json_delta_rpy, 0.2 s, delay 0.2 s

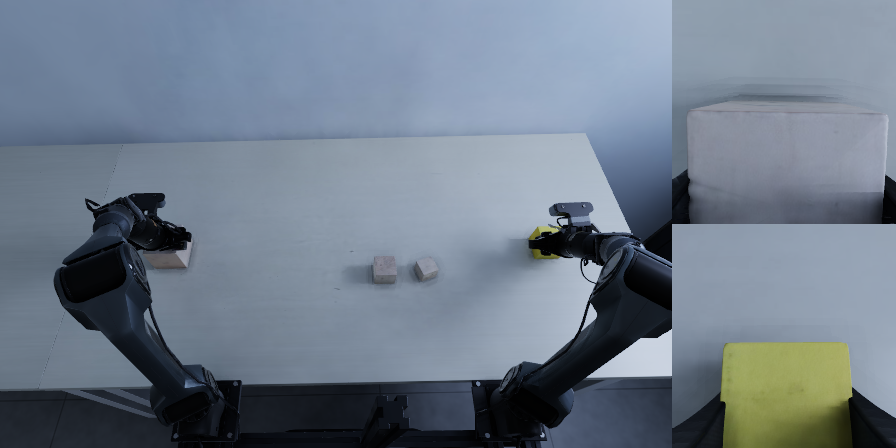R 367 -476 40, 55 3 -84, 2 -100 -2, 53. L 357 450 57, 25 0 -97, 1 -100 0, 79. Camera -121 29 911, 53 1 -85, 0 -100 -2

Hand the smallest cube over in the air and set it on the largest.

{"right": {"position": {"x": -0.9, "y": 0.0, "z": 1.7}, "rotation": {"roll": 0.1, "pitch": 0.2, "yaw": -0.1}, "grip": 0.84}, "left": {"position": {"x": -0.4, "y": 0.1, "z": 0.5}, "rotation": {"roll": 0.2, "pitch": 0.0, "yaw": -0.3}, "grip": 1.00}}
